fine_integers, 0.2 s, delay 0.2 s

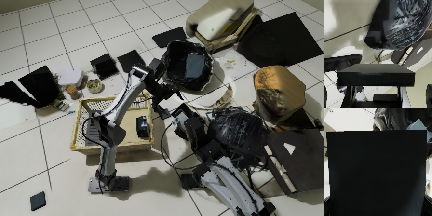R 229 -161 238, 87 11 -48, 40 -73 56, 82. L 283 -101 280, -22 -65 -73, 41 -74 53, 97. Camera -181 -49 972, 55 0 -84, -3 -100 -2
22870,-16052,23789,22829,9780,14115,8217,28320,-10076,28032,24063,4198,-4588,9704

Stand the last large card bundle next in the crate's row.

22844,-15959,24108,22838,9769,14186,6780,28417,-10159,28125,24033,4185,-4558,9782
